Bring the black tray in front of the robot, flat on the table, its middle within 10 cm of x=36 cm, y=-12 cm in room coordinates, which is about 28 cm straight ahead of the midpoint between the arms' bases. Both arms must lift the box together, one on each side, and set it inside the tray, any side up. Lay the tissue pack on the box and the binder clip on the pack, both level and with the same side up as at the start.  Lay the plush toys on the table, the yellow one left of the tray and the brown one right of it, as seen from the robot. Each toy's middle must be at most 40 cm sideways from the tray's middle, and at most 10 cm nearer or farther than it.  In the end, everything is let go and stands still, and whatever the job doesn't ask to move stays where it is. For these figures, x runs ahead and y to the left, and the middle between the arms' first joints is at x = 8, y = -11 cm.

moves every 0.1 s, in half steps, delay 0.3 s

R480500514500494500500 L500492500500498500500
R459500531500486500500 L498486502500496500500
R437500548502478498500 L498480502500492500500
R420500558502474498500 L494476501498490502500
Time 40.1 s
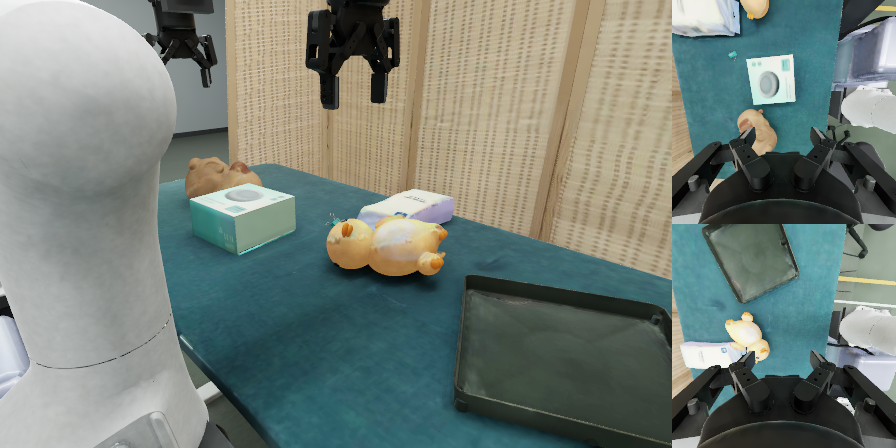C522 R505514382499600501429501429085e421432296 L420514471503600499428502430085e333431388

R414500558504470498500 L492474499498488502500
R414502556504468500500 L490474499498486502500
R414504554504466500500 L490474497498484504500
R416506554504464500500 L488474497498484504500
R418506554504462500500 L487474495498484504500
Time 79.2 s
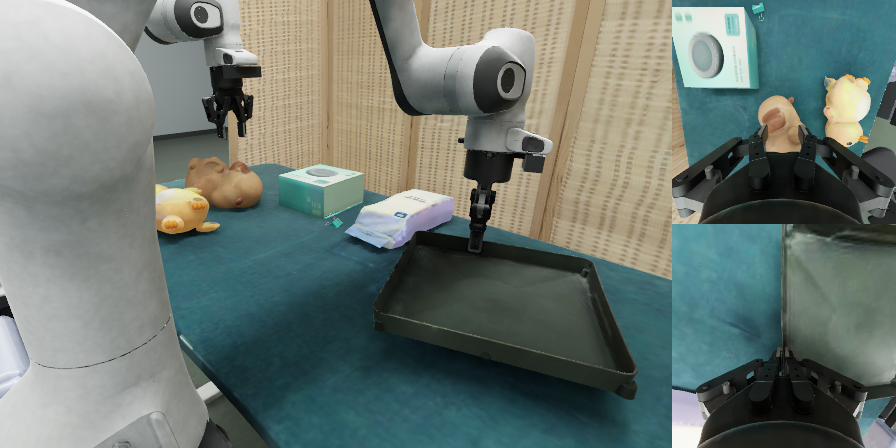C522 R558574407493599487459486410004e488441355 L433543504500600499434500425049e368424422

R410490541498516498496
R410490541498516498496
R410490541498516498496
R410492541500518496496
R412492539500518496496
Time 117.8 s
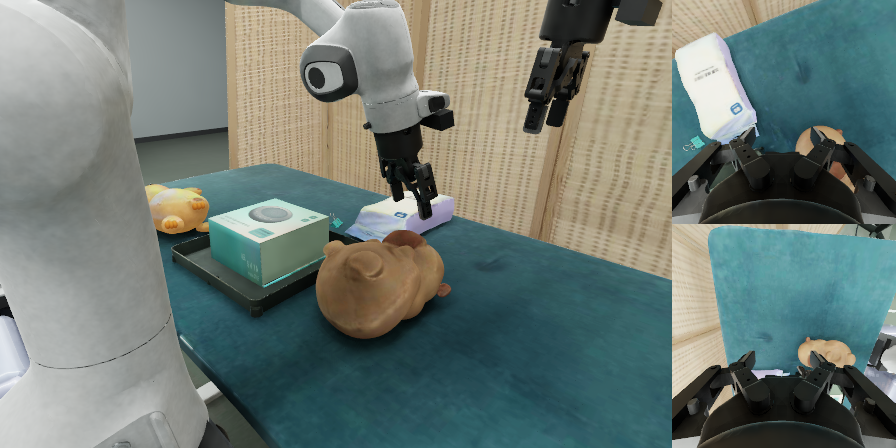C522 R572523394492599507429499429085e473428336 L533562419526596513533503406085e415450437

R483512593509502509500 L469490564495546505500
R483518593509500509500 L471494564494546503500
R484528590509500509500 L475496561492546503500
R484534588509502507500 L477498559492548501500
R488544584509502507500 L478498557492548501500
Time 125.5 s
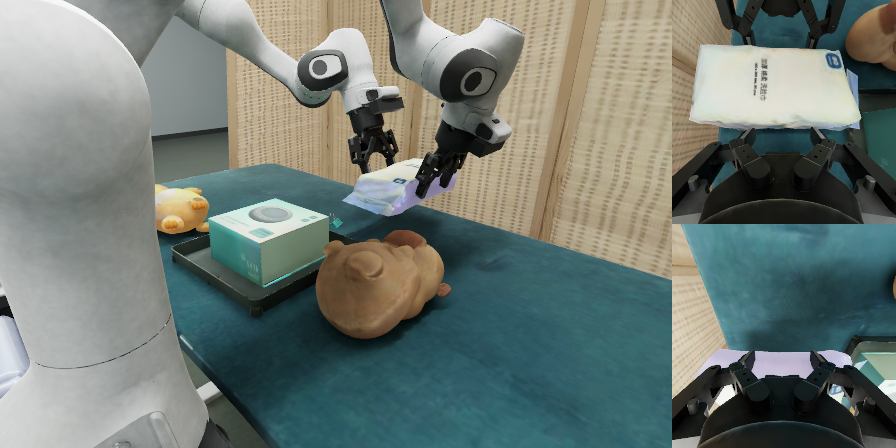C522 R549564454477594527429503430085e491448361 L525562475526593474429499429085e398466474

R362452470499496508500 L426464416
R362464470501496506500 L426474418
R362470472 L426482418
R364476472 L426486420
R366478471 L428486420
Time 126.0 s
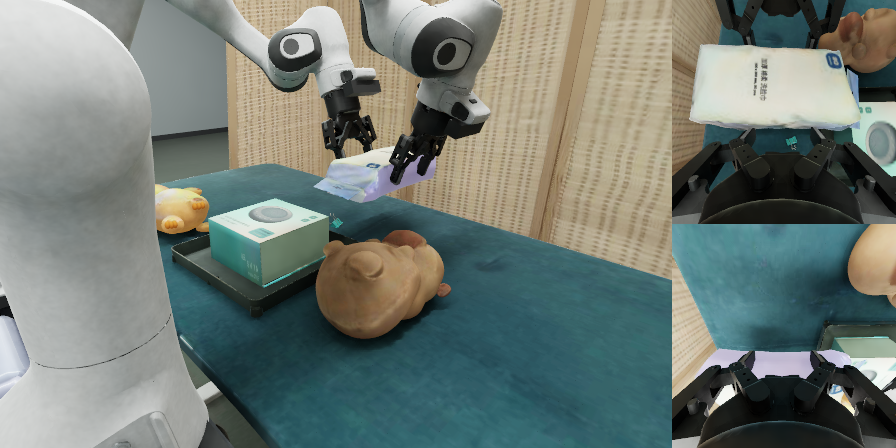C522 R534555446475593525429500429085e480437353 L510554468524593473430498429085e385452470

R368476473 L428486420501500494500
R368476473 L430486422501500494500
R370476475502494502500 L431486424501500494500
R370476475502494500500 L431486426503502494500
R372476475502494500500 L433486425503502492500
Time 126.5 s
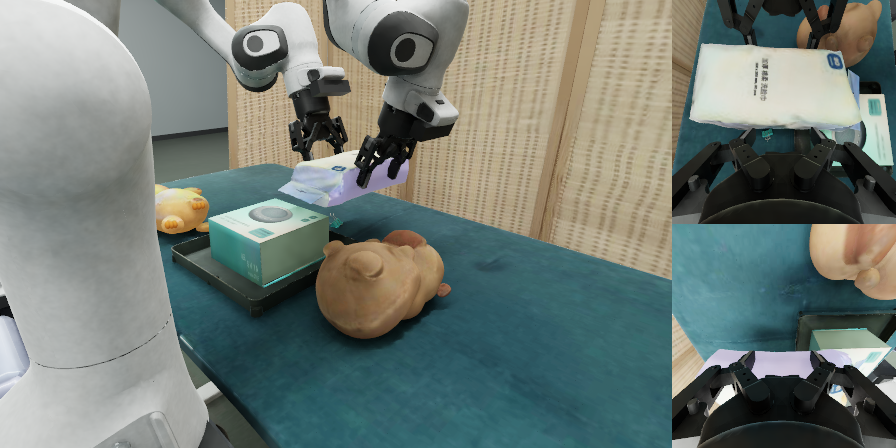C522 R517555437473593525429499430085e470430347 L493553458524593473431497428085e373443464

R372478475 L433486427503502492500e435472461
R374480474 L435488427501502492500
R376480474 L435490427501502492500
R378482474504496500500 L437490427501502492500
R385482477504494500500 L443490430501502490500
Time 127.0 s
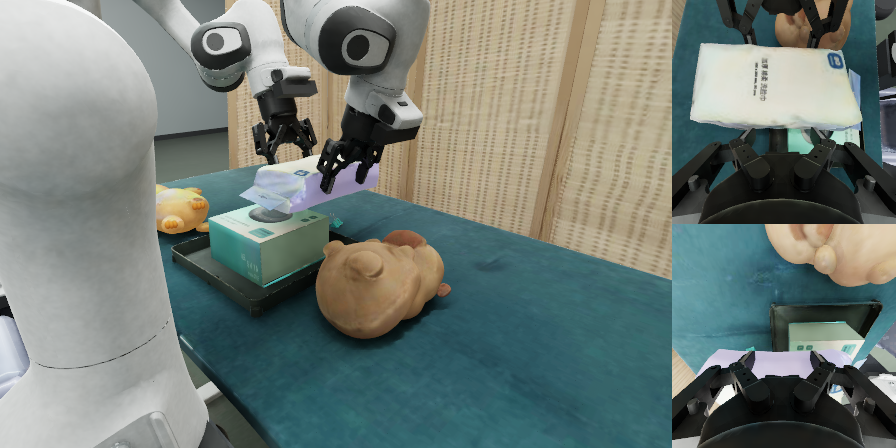C522 R500555429473593524430498429085e458425340 L476553450524594474432497427085e361436456

R406482489504494500500 L467486439501500490500
R419488495504494498500 L480490446499500488500
R430494500504494500500 L490492453499500488500
R436500503504494500500 L495494456499500488500
R440502507502494500500 L499492458499500488500
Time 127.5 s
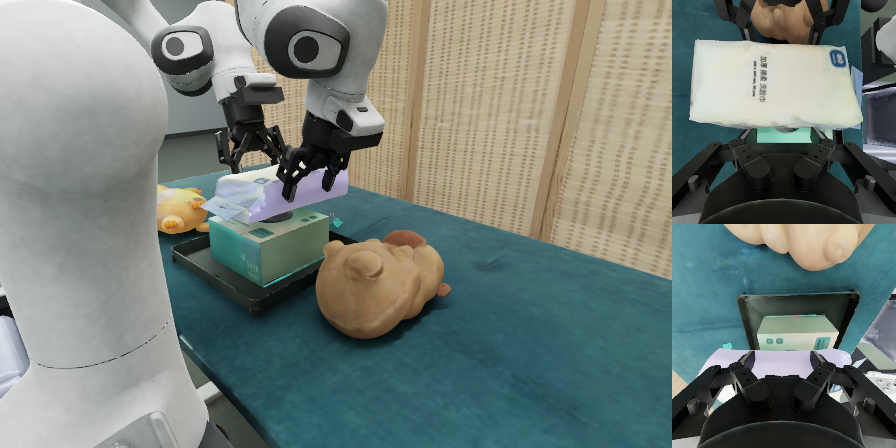C522 R484556421472593525430498429085e447423333 L460556442522594475431497427085e350433451

R451502512502494500500 L510492465499500488500
R460502519 L519492470499500490500
R466504522 L527492475499502490500
R471506526 L532496478501502490500
R471510528 L532498480501502490500
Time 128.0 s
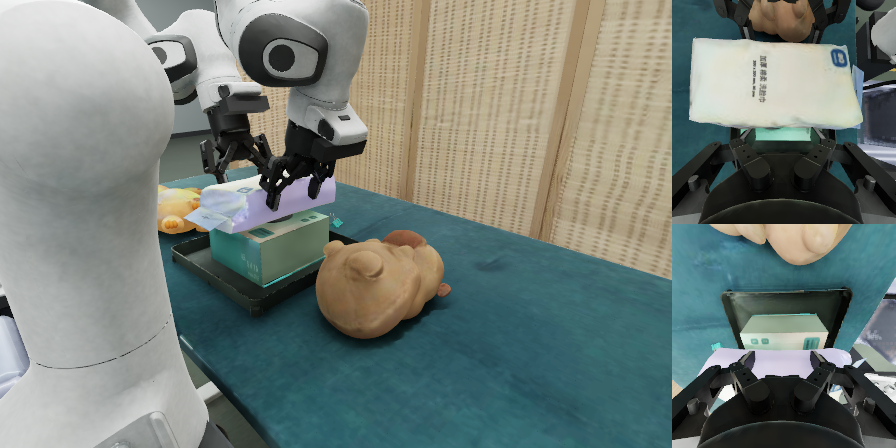C522 R479559417473593525430498429085e444423331 L454560439523594474432497427085e347433451

R471512528 L532500480501502490500
R469510530 L530496482501504490500
R469506530 L530494482503504492500
R467504530500496504500 L528492483503504492500
R467502530500496504500 L526492483503504492500
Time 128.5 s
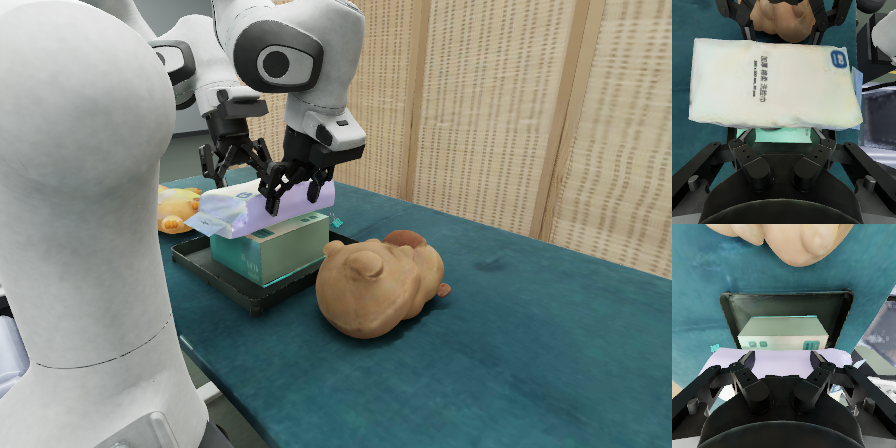C522 R479560417474593525430500429085e444423331 L454561438524593473432496427085e348433451

R467500530500496504500 L526492485503504492500
R465500530500496504500 L526492483503504492500
R465500530500496504500 L526492483503504492500
R465500530500496504500 L526492483503504492500
R484498514500496504500 L510490501503504492500
R500496498500496504500 L492488517503504492500
R509480489500494504500 L485472524503504492500
R516462482500496504500 L479456529501504494500
R512434480498496502500 L488428521502502496500
R510410479494494497500 L502406516
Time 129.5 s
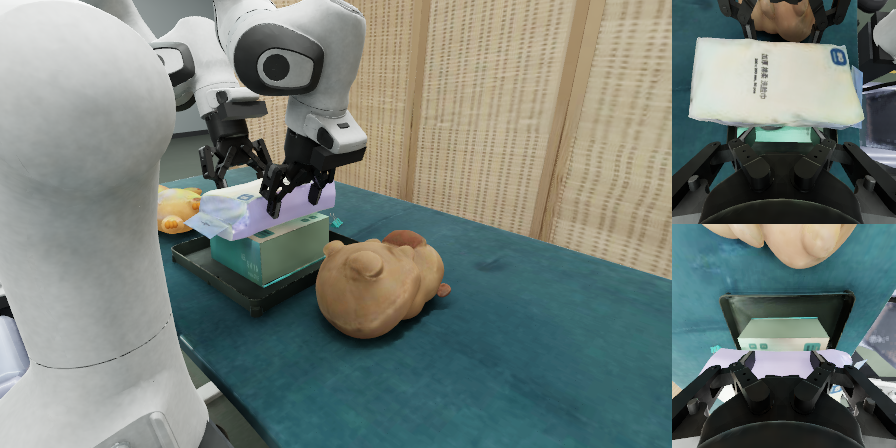C522 R479561416475593526430500429085e444423331 L454562439525593474432497426085e347434451

R510406469489494491500 L525400521504500500500
R511412456484498488500 L546400531506496501500
R512434450482500488500 L568420544509492505500
R512456446482500488500 L581442553509490509500
R512474444483500490500 L591464556510488513491
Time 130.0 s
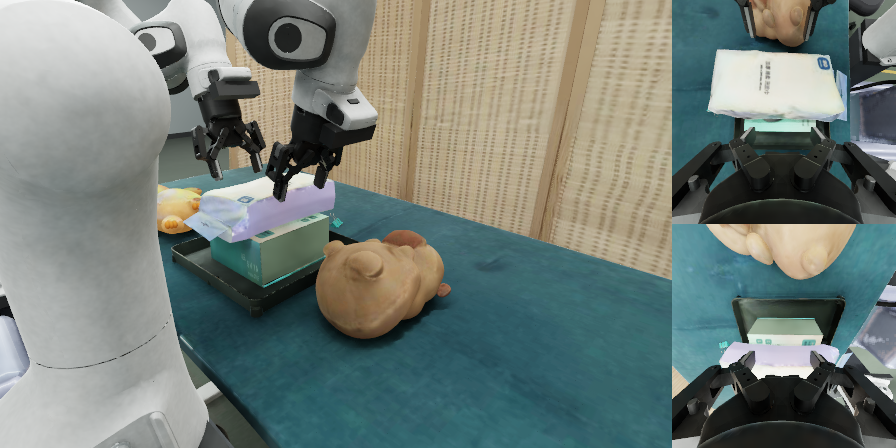C522 R483551414475594525431501427085e438423325 L452552441525593473432497427085e336436450

R511486442481502490500 L598480559512488515491
R511490442481502490500 L600490565514488518490
R512492444481502490500 L603494569516486518495
R512494444481502490500 L603492572518486518492
R514494444480502488500 L603488574520486518495e643476449
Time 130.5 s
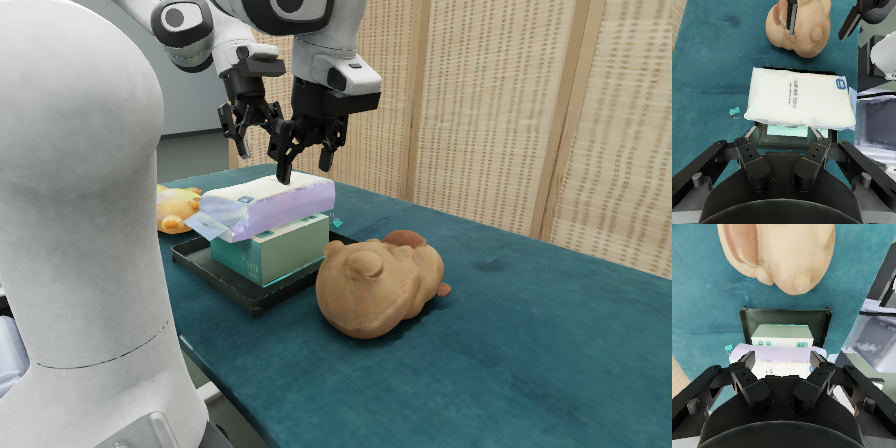C522 R486544408482596520432502427085e429425317 L464544448523594476436496423075e344434450

R514496444480502488500 L601486575520488518493e634486454
R514496444480502488500 L601480573520488516500
R513496442480502488500 L596488567518486516500
R513496442480502488500 L592498560516486514500
R513496442480502488500 L575526552516486514500
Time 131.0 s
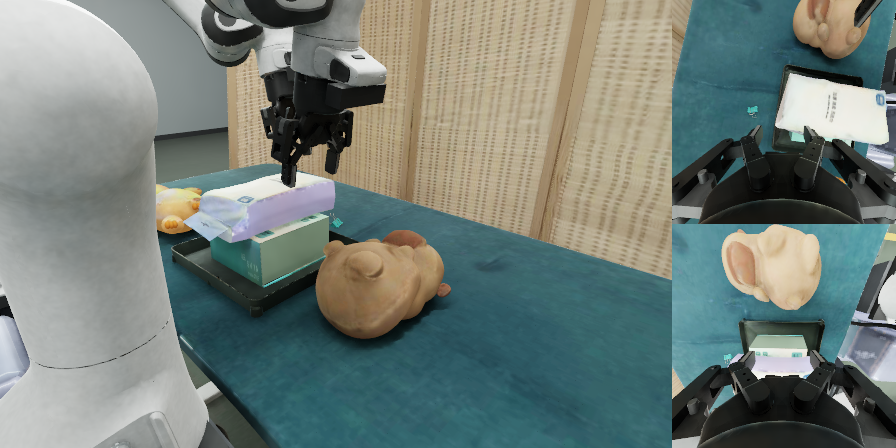C522 R489543401487598515432502427085e425426315 L479546458515597482443494418063e367431447

R515496442480502488500 L561552541512486513500
R515496442480502488500 L550578530508486513500
R515496442480502488500e448520500 L543592525505486511500
R514496444482504488500e448520502 L539592522505488509500
R514496448483504490500 L537582520505490507500
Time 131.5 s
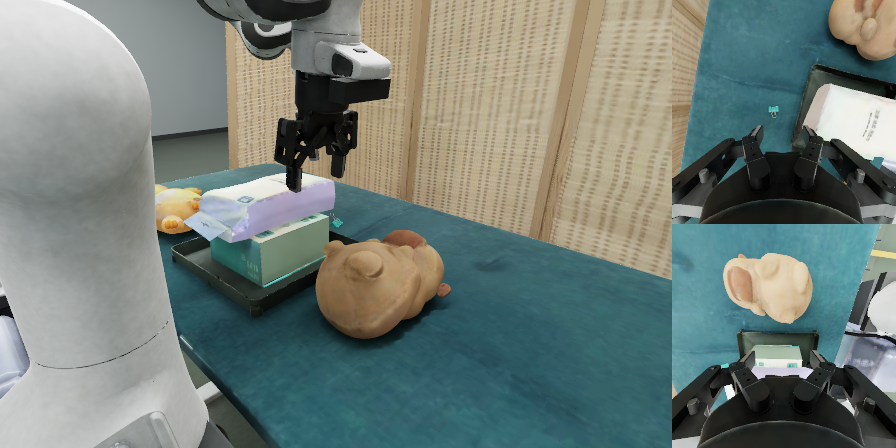C522 R491543395492599510432502427085e420428313 L492549467508600494450499414062e382435449

R512496450485502490500 L536568518505492505500
R509496459485502492500 L532544516504494504500
R508496463485500494500 L530536515504494502500e536530514
R506498465485500494500 L528530515504496502500e533526508
R506498467487500495500 L526528515506496501500
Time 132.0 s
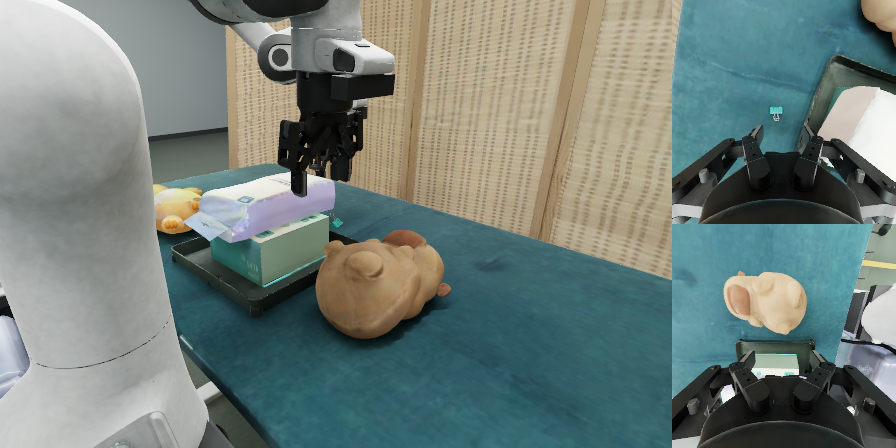C522 R494543389496600507431502427085e416430312 L495565468502600496455497411062e391443456

R506498467487500495500 L527526511506496499500
R506496467487500495500 L527526511506496499500
R506496467487500495500 L527526511504496500500
R506496467487500495500 L527526511
R506496467487500495500 L526526513
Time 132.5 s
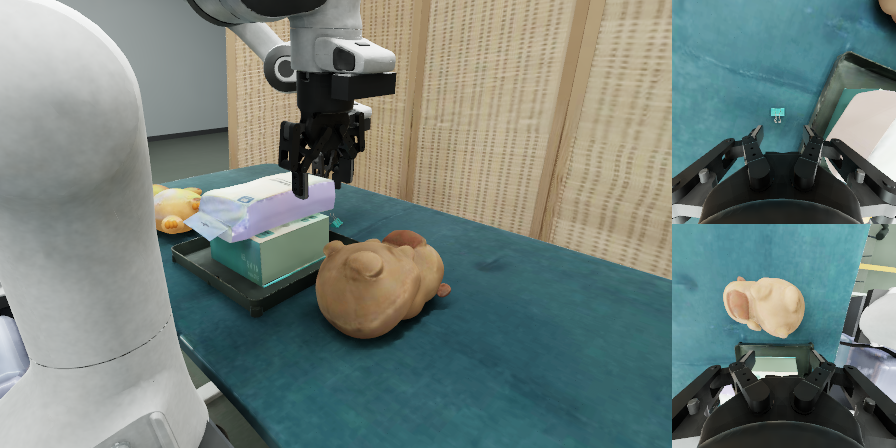C522 R494543387497600506431502427085e414430312 L495570469499600497457497410062e395446457

R507496471487500495500 L526520513
R505496473488500497500 L523516511506498497500
R503496475488500497500 L525510509506498497500
R503496475488500497500 L523508509506498497500
R503496475488500497500 L523506509
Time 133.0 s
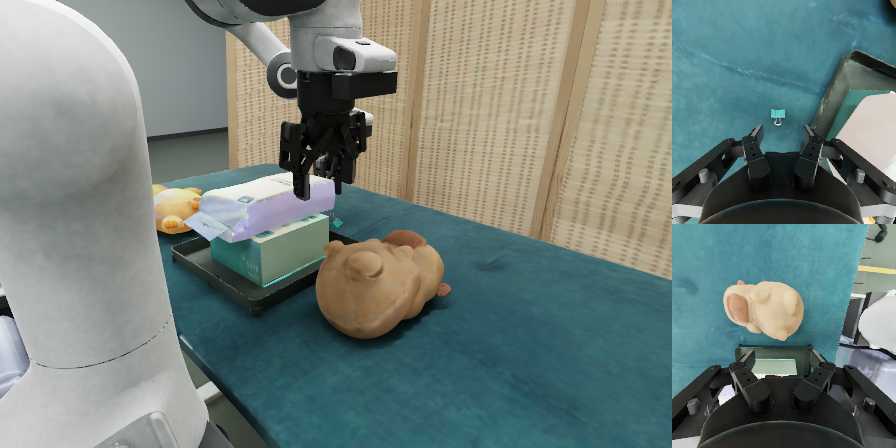C522 R495543386498600505431503428085e413431311 L496573469498600497458497410062e397448458

R504496481490500497500 L523506509
R503496490494502499500 L519506508
R502496498 L515506504
L508504503
R500498504e497502506
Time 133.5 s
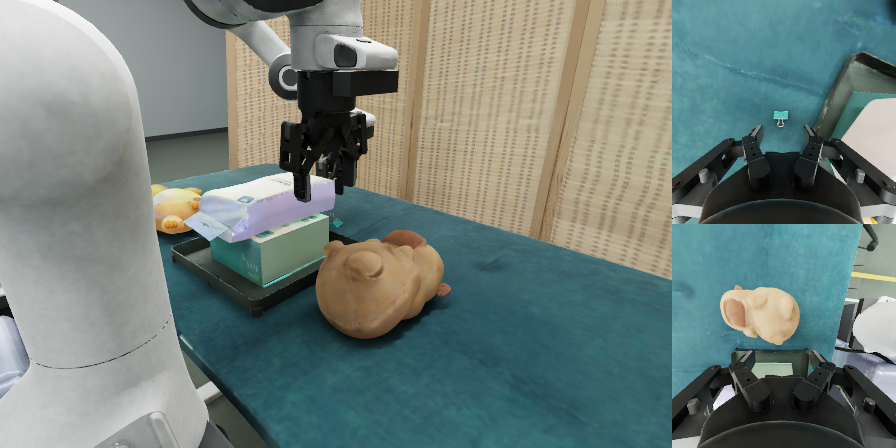C522 R495543383499600501432500427085e412431312 L497573470499600499458499409062e398449458

R498498504e497500506
R498500504
R498500504
R498500504 L496498498
R498502504 L496498498
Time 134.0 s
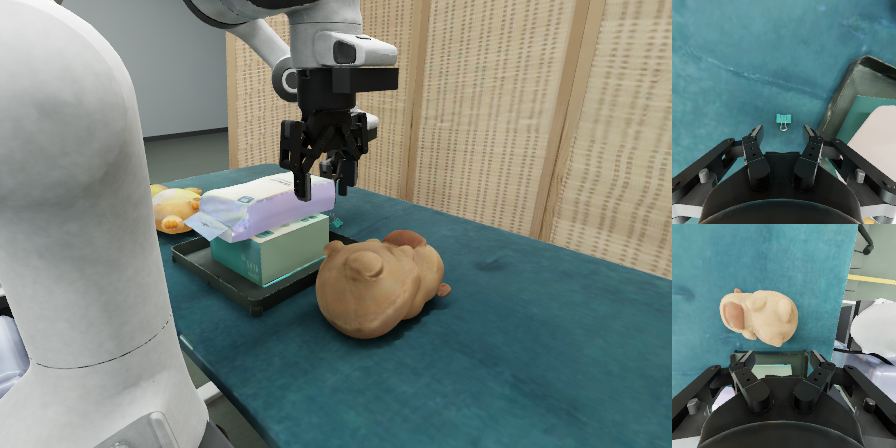C522 R496543382500600499431499428085e411432313 L499574471500600500458499409062e399450459

R496502504 L496498498
R496502504 L496498498
R498502502 L496498498
L496498498
L496498498
L496498498
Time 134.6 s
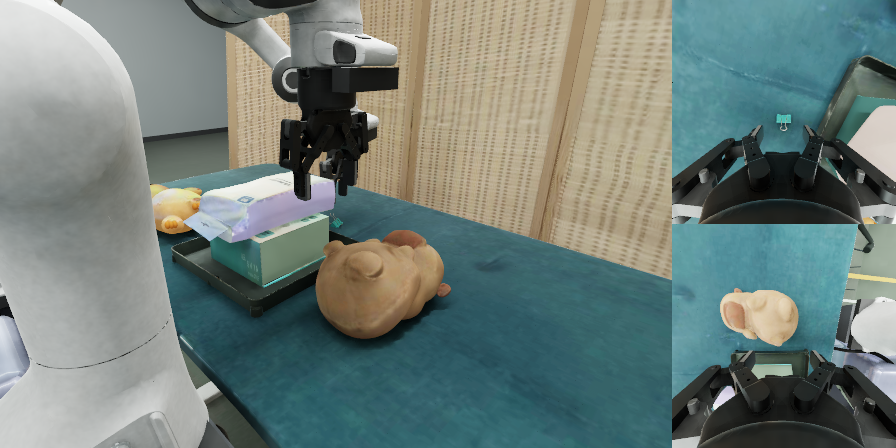C522 R495543383500600499431499428085e411432313 L499574471500600500458499409062e399450459

L496498498
L496498498
L496498498
L496498498
L496522498
L496546500500504500500
L498568500
L502584500
L508580497
L510570497
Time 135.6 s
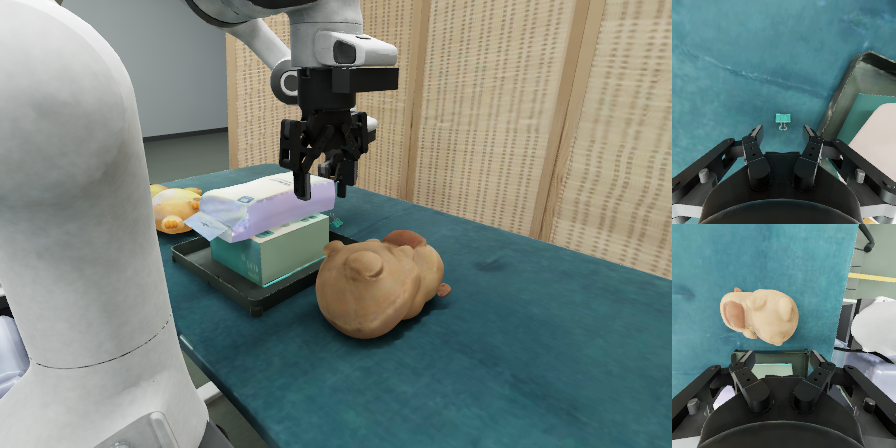C522 R495543383499600500431499428085e411432313 L498576471499600500457500410062e399451460

L512548501
L515530504
L517518506500498498460
L519512508500498498460
L517512506500498498460
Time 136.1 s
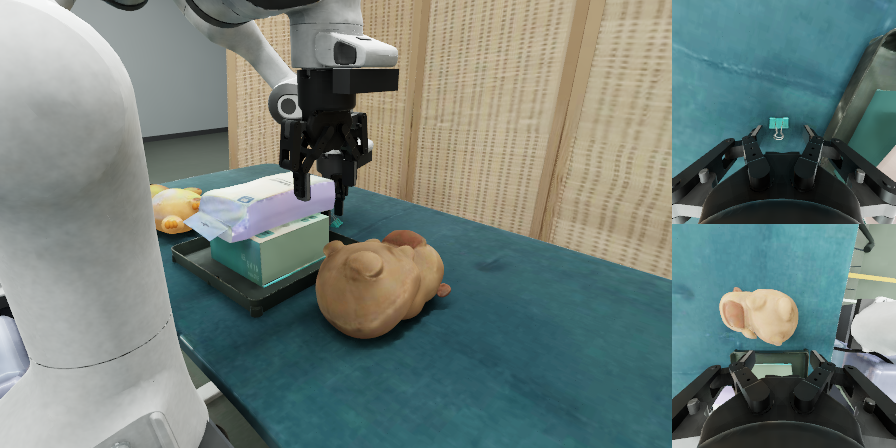C522 R495543383499600500431499428085e411432313 L496587470499600500456499410062e402455462

L512512503498498500460
L506510501498498500462
L502508500498500500470
L498492498498500502471
L496474496498500502471
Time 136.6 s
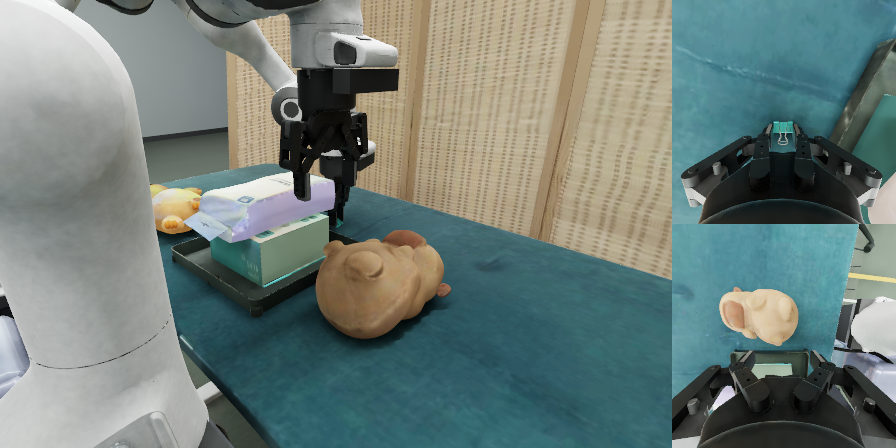C522 R495543383499600500431499428085e411432313 L499588471500600500457500410030e403457463

L496454496
L494434497
L489438495e479460476
L484448498e481462476
L479462496
L477474495498504504490
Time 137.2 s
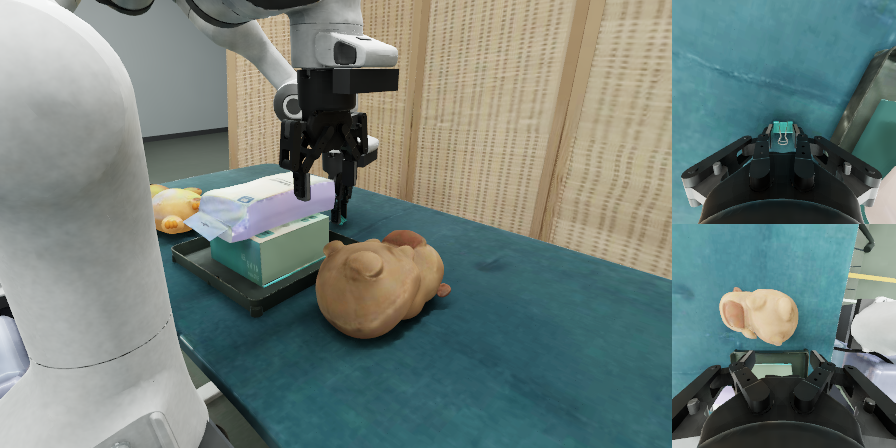C522 R495543383499600500431499428085e411432313 L501585471501600500458500409029e403457463

L477480493498504504490
L477480491498504504490
L479482492500504504490
L481484496
L488488497
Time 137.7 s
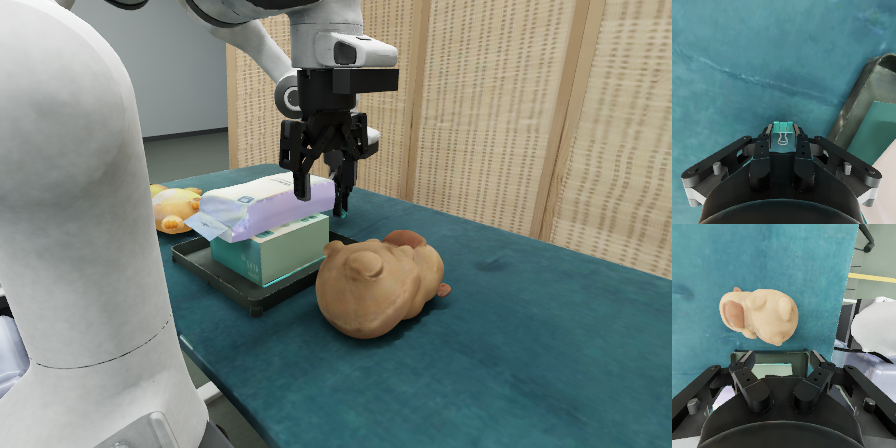C522 R495543383499600500431499428085e411432313 L501582471502600499458500409029e402455461

L494494499
hold
L500504500
L502506502
L504504502
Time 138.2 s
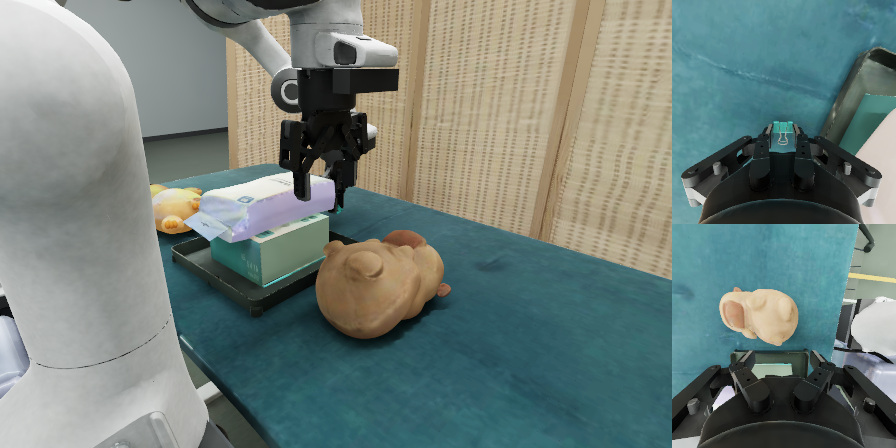C522 R495543383499600500431499428085e411432313 L499579471500600500457500410029e401451459

L506504499
L506504499
L506504497
L506504497
L506504499
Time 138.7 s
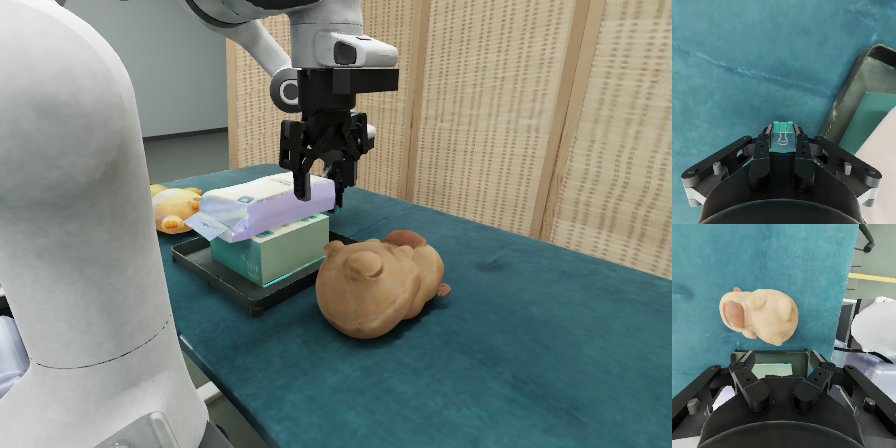C522 R495543383499600500431499428085e411432313 L498579471499600500457500410029e401451459

L506504499
L506504499
L506502501
L506502501
L506500503
L506500503
L506500503
L506474497
L507450491
L506424485
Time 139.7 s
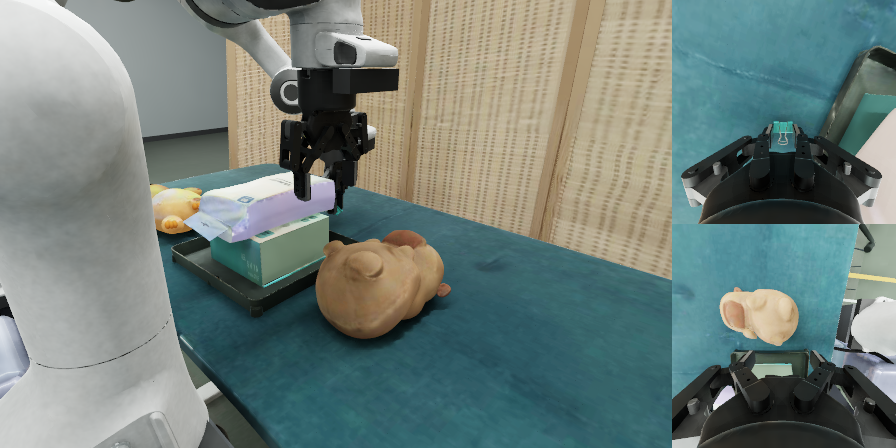C522 R495543383499600500431499428085e411432313 L498580471500600499457499410029e401452459

L500406482
L494394481503500506490
L489390477505500507490
L487392475505500507490
L487396471505500507490
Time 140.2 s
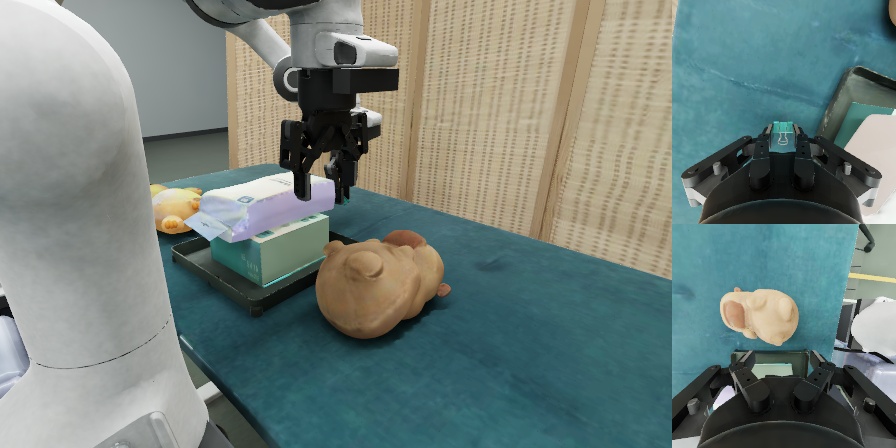C522 R495543383499600500431499428085e411432313 L503571468503600498457499410029e399449458

L488400467503500508490
L490404465503500508490
L493408457503500508490e484456435
L496414450503500506490e488460435
L499426438505500505490
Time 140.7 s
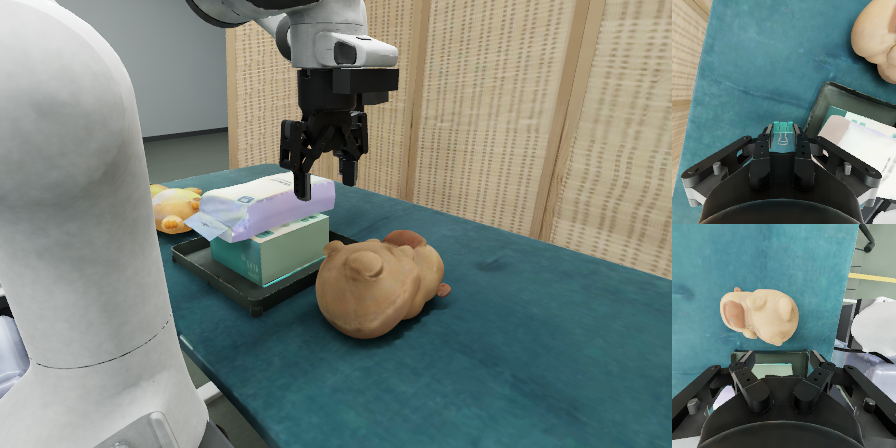C522 R495543383499600500431499428085e411432313 L505553463503600498457499410029e395442451

L502438427505500507490
L500458415505500507490
L499474407505498507490
L489486405503494506490
L477492404503494506490
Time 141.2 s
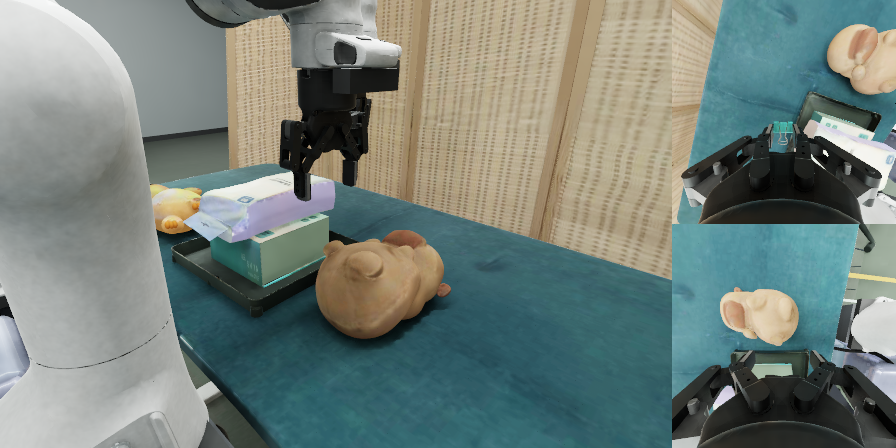C522 R495543383499600500431499428085e411432313 L509540452503600498456499410029e394438444

L450494417505494505490
L425496428507494507490
L401496449509492505490
L385496467510492503490
L374498489510492503490
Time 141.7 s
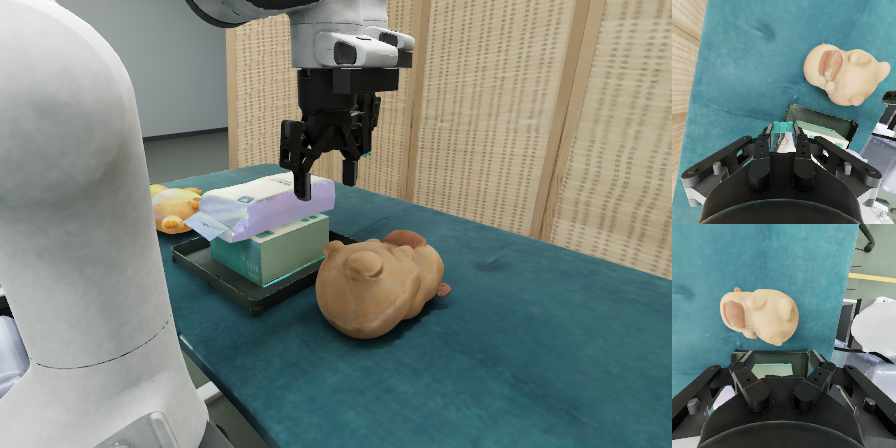C522 R495543383499600500431499428085e411432313 L510538434502600496454497411029e395436439

L368502505512494503490
L365506518514496500490
L366508524516496500490
L366514528518496500490
L375516531518496500490
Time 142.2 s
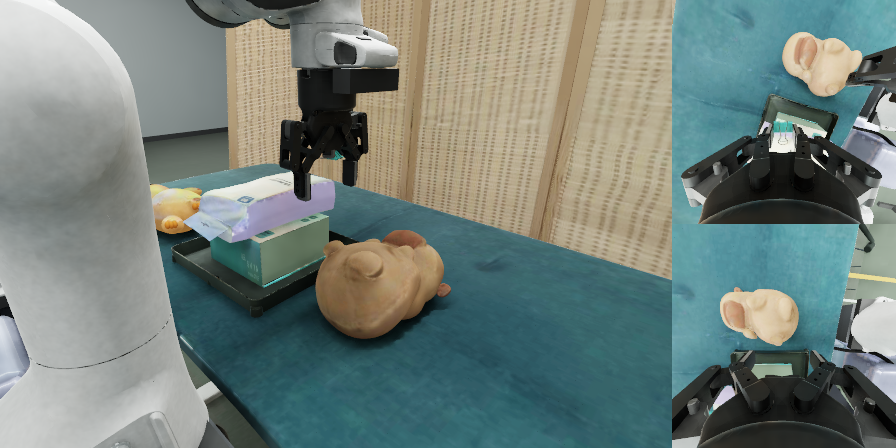C522 R495543383499600500431499428085e411432313 L495537425500600492456493411029e385428425

L403512530518496498490e430496383
L423520527516496496490
L440524519512496497490
L447530512508496497490
L455526511506496497490
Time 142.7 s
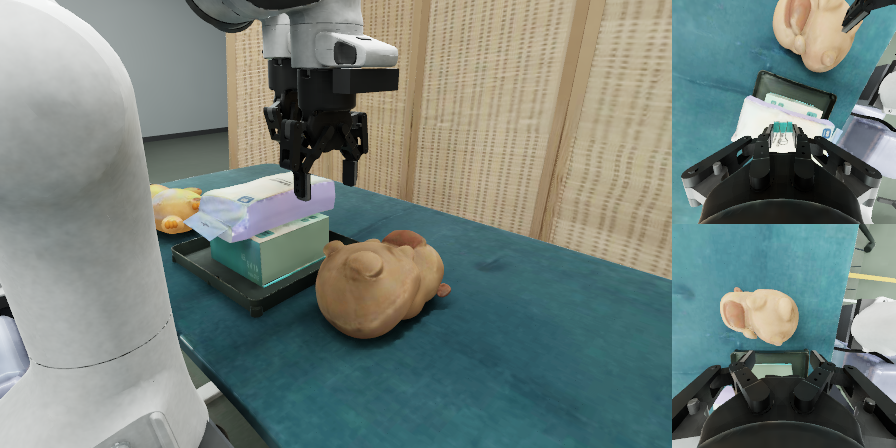C522 R495543383499600500431499428085e411432313 L477540427498600495456495410029e375425405

L465524510506496497490
L473520509506496497490
L479518509506498497490
L483516506
L485518506
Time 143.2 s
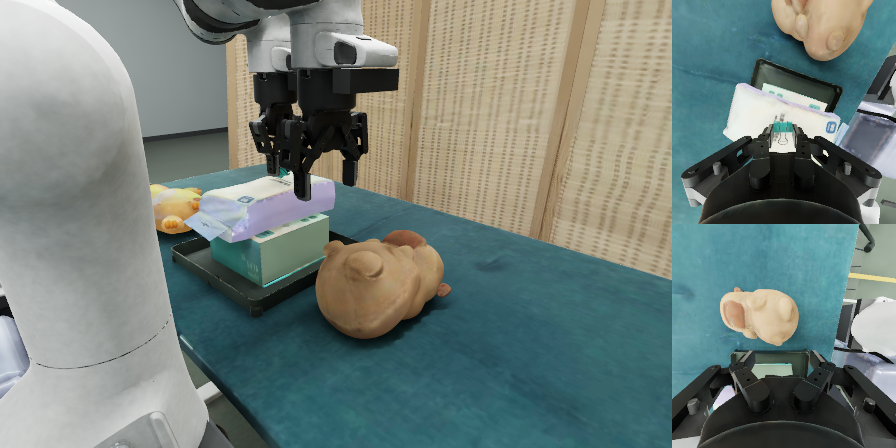C522 R495543383499600500431499428085e411432313 L472546428499600497457497410029e373425402

L484520504
L486522504
L486518504504498500531
L487514506504498502531
L487510508504498502531
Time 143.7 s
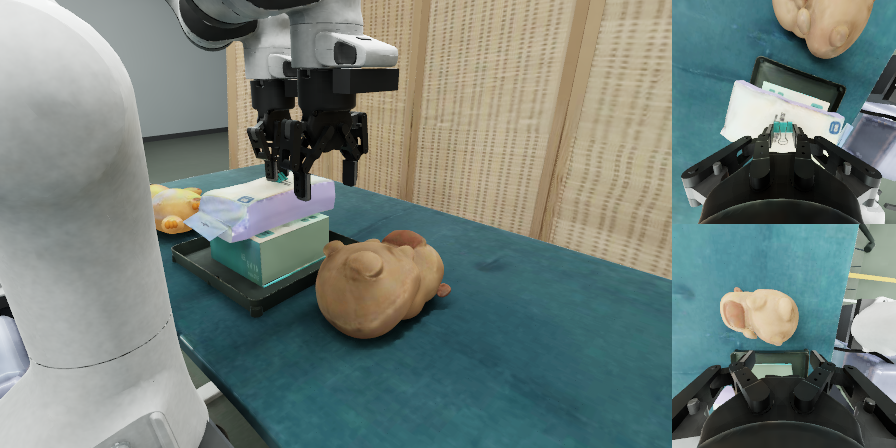C522 R495543383499600500431499428085e411432313 L471548429500600498457498410029e373425402

L487506508506498501521
L487506510506496501512
L487504510506496501500
L489504507506496499500
L491502507
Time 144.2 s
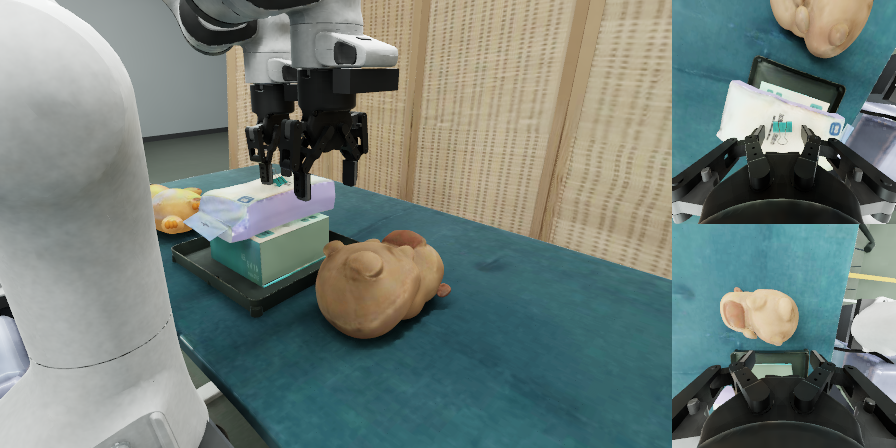C522 R495543383499600500431499428085e411432313 L471550428500600497456497410059e374425403

L493500505
L495496505
L496494502
L498494500
hold
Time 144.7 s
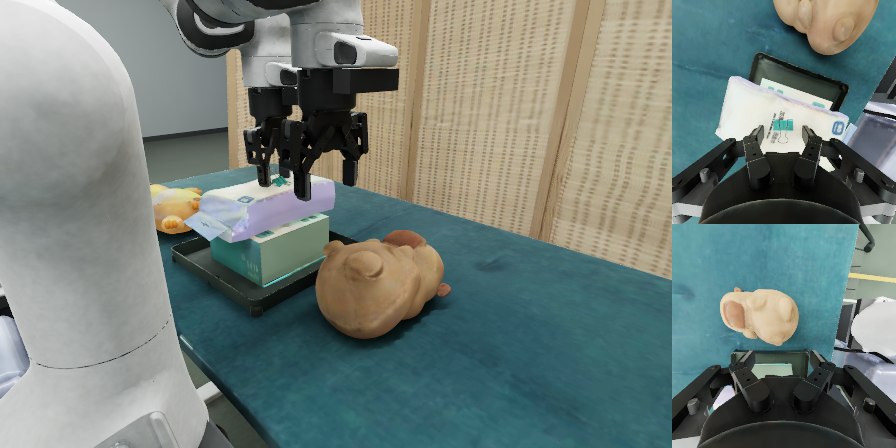C522 R495543383499600500431499428085e411432313 L470551429500600499457499410060e373425403

hold
hold
hold
hold
hold
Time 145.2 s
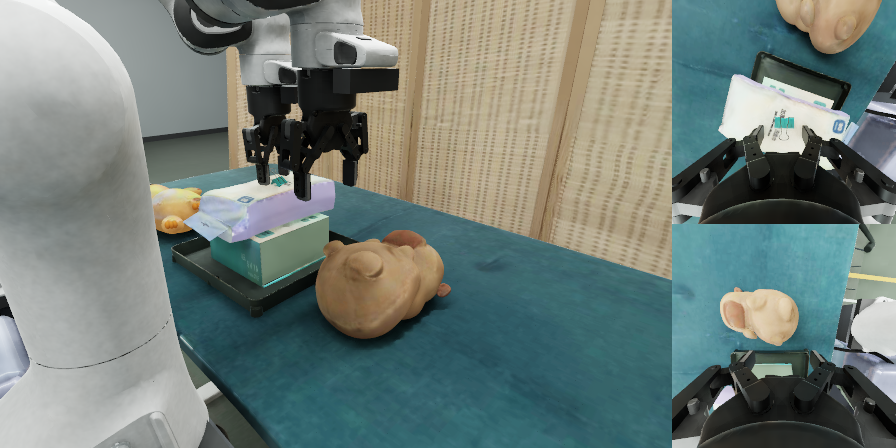C522 R495543383499600500431499428085e411432313 L469550429500600501458501409060e372425401

hold
L500478500
L500456500
L500430500
L502410498
L500400498
L498396500
L489402507496506500500
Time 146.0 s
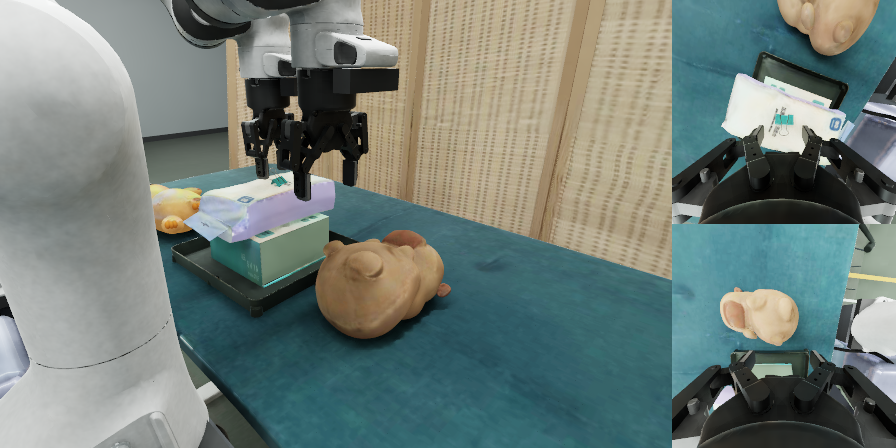C522 R495543383499600500431499428085e411432313 L469546430500600500459501409060e370425399

L482408514496506500500
L476434519496506500500
L476460517496506500500
L477480513494506503500
L481492508494504503500
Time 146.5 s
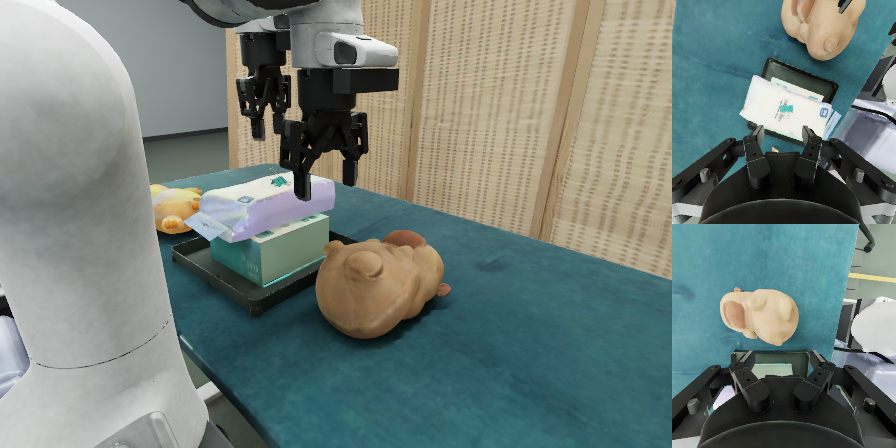C522 R495543383499600500431499428085e411432313 L468529432501600502460502409060e363426390

L481498508494504503500
L481498508494504501500
L479498511496506500500
L481498508496506500500
L484498504496506500500
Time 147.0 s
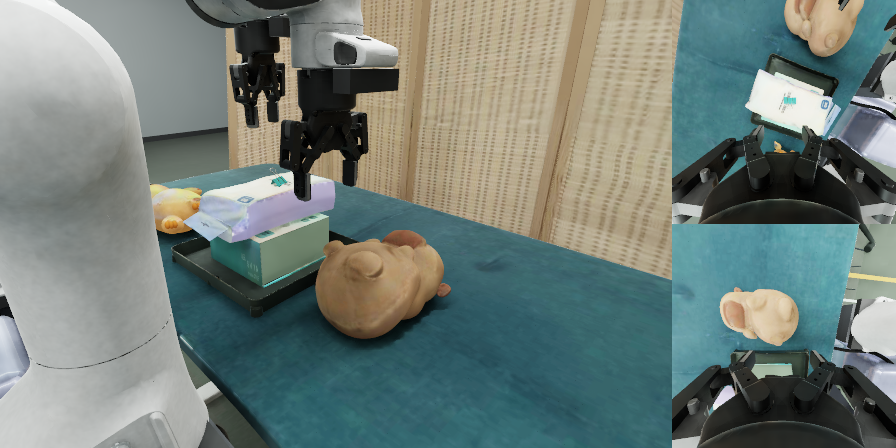C522 R495543383499600500431499428085e411432313 L465526435500600501460501408060e360427388

L488498499496506500500
L489498495496504500500
L491498495496504500500
L493498495496504500500
L493498495496504500500
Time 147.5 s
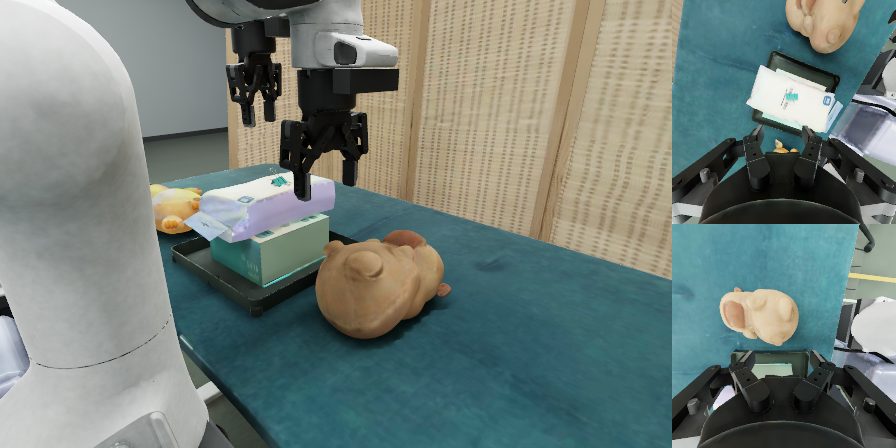C522 R495543383499600500431499428085e411432313 L463525437500600501459502409060e359427387

L494498497
L496498498
hold
hold
hold
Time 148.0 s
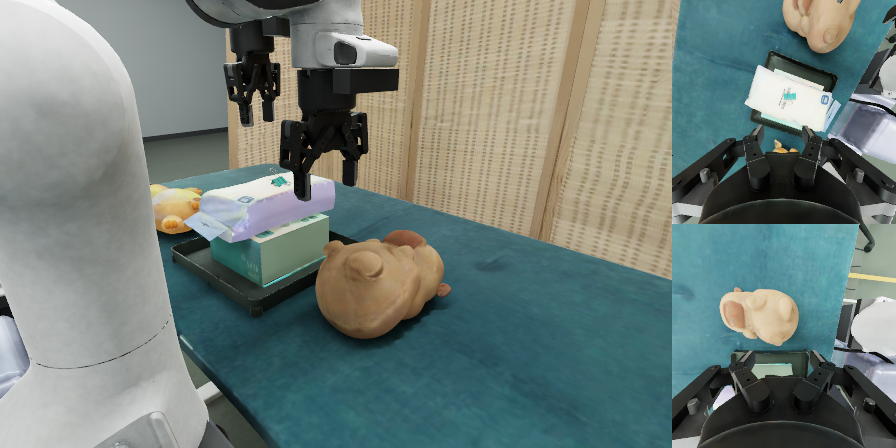C522 R495543383499600500431499428085e411432313 L463525436500600500458500409060e359427387

hold
hold
hold
hold
hold
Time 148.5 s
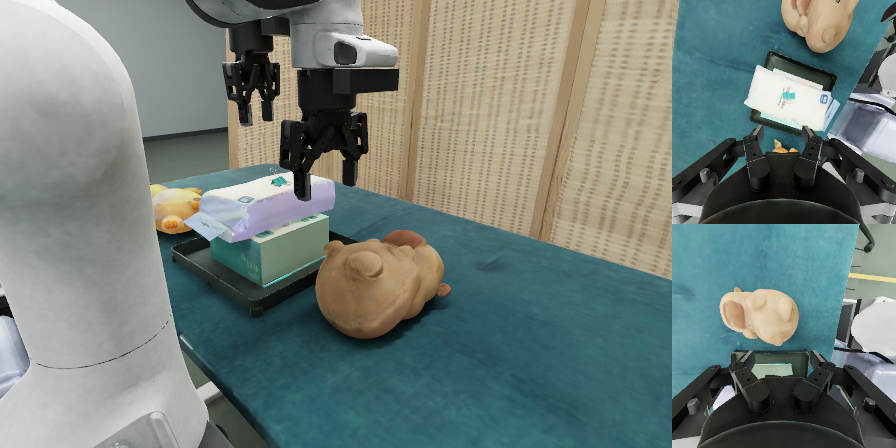C522 R495543383499600500431499428085e411432313 L462525436500600500458500409060e359427386

hold
hold
hold
hold
hold
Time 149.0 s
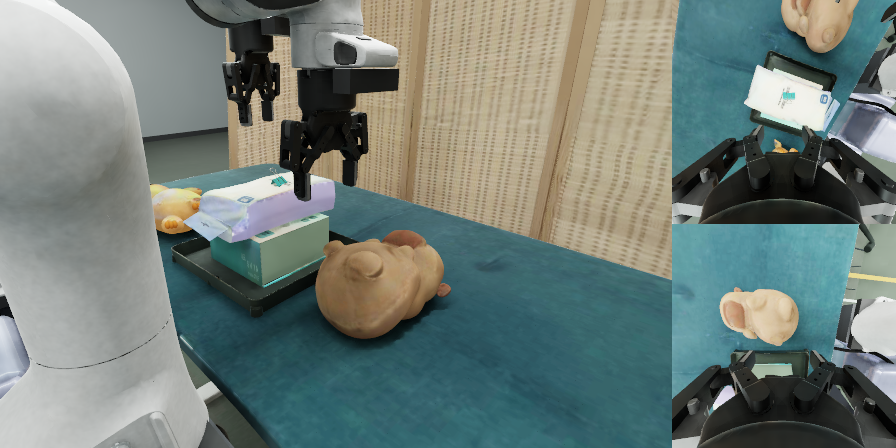C522 R495543383499600500431499428085e411432313 L462525436500600500458500409060e359427386

hold
hold
hold
hold
hold
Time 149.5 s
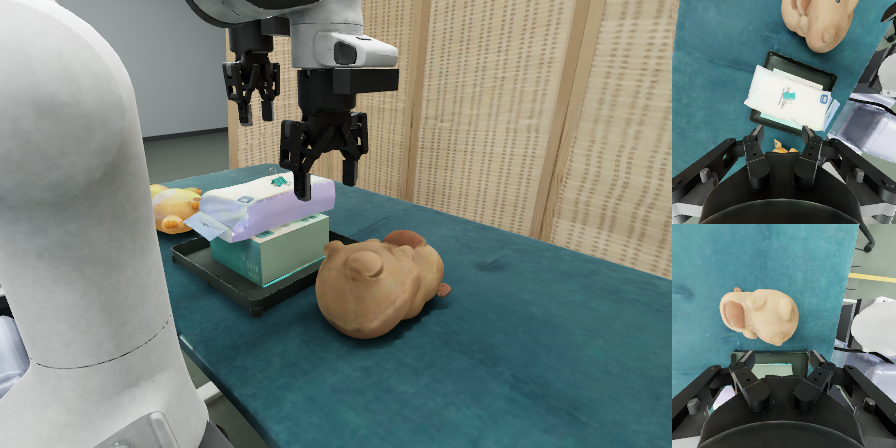C522 R495543383499600500431499428085e411432313 L462525436500600500458500409060e359427386

done
